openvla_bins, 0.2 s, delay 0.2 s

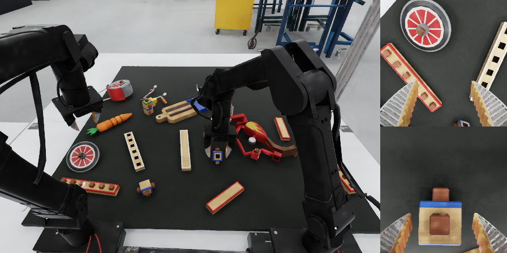R 96 88 699, 0 89 45, 100 1 -2, 53. L -298 -15 584, -17 62 77, 72 -45 53, 48. Camera 566, -1 -75 -66

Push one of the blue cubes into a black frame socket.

128 128 128 128 128 128 150 128 128 128 128 128 128 134
